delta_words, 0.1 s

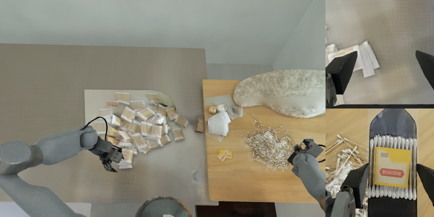R 785 1279 466, 47 73 49, 72 0 -70, 60. L -189 1279 379, 40 90 -16, -36 -1 -93, 76. Camera 1424, 2 87 49, 100 -2 0

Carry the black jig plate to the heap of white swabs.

R right 18 down 6 near 26 tipnear 4 ccw 1 tipleft 3 close 5 L right 0 open 1
